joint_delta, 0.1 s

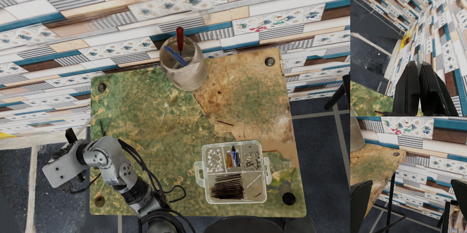R joints -8 -21 -57 -34 7 53 79, 243 -274 192, 87 40 -28, 40 -92 -6, 82. L joints -47 34 33 -10 -41 16 89, 235 450 261, 2 95 -30, 79 17 59, 2. Camera 147 -5 870, 25 24 -94, -2 -97 -25

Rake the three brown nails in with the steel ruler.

L549467505496513454471498
